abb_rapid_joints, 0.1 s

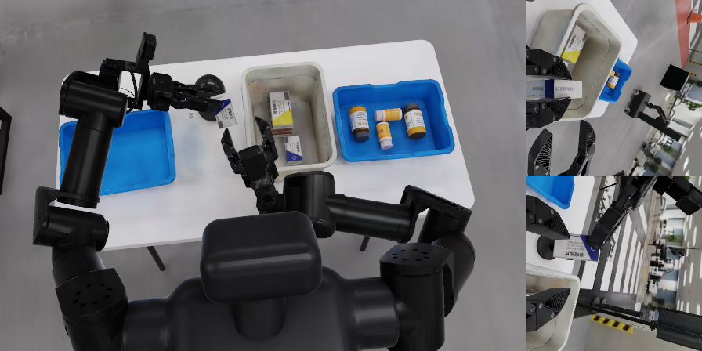R joints -33 -36 69 -130 -53 25 -69, 460 3 297, 94 19 -27, 23 -97 12, 67. L joints -49 27 -29 -75 21 47 -79, 534 62 301, -4 -91 -41, -90 -15 41, 23. Camera -43 -14 1296, 35 -2 -94, -10 -100 -2
T_ROB_R: MoveAbsJ [-33.5,-36.1,69.0,-129.5,-52.9,24.8,-69.1], vmax, fine, tool0;
T_ROB_R: g_MoveTo 67.2;
T_ROB_L: MoveAbsJ [-48.5,27.0,-28.7,-75.0,20.7,46.8,-79.0], vmax, fine, tool0;
T_ROB_L: g_MoveTo 22.6;

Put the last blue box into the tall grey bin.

T_ROB_R: MoveAbsJ [-32.2,-35.4,70.1,-129.2,-48.4,24.1,-67.5], vmax, fine, tool0;
T_ROB_R: g_MoveTo 68.0;
T_ROB_L: MoveAbsJ [-43.9,25.4,-22.9,-78.9,25.2,51.3,-74.9], vmax, fine, tool0;
T_ROB_L: g_MoveTo 0.0;
